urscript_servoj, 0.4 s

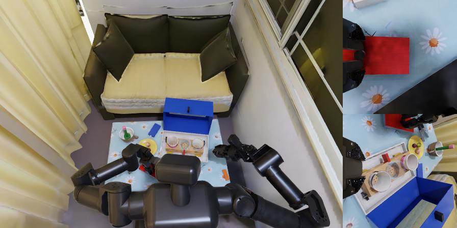R joints 52 -63 -47 -144 -50 44 33, 331 -246 248, 41 59 -70, 82 -57 -1, 0. L joints -37 53 -69 -118 -21 27 -73, 301 138 47, -13 -22 -97, -85 52 0, 18. Camera -143 45 1392, 54 -3 -84, -5 -100 1
servoj([0.8998, -1.1045, -0.8208, -2.5069, -0.8690, 0.7644, 0.5689]) # right
rq_move(255) # right
servoj([-0.6495, 0.9234, -1.2053, -2.0555, -0.3589, 0.4696, -1.2707]) # left
rq_move(199) # left

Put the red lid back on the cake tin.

servoj([-0.6495, 0.9228, -1.2053, -2.0564, -0.3589, 0.4735, -1.2724]) # left
rq_move(157) # left
